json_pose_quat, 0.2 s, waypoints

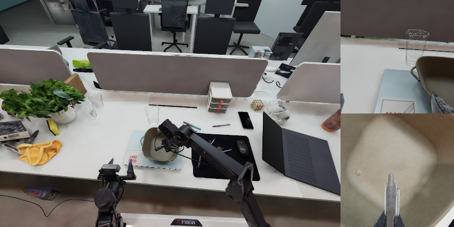R 356 93 147, 35 23 -91, 49 -87 -3, 9. L 251 309 165, 100 0 -4, 0 -100 7, 86. Camera -43 72 859, 66 2 -75, 4 -100 1
{"right": {"position": [0.356, 0.093, 0.147], "rotation": [0.069, -0.946, -0.243, -0.202], "gripper": 0.009}, "left": {"position": [0.251, 0.309, 0.165], "rotation": [0.025, 0.721, 0.026, 0.692], "gripper": 0.086}}

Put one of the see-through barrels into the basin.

{"right": {"position": [0.380, 0.137, 0.099], "rotation": [0.102, -0.931, -0.298, -0.186], "gripper": 0.000}}
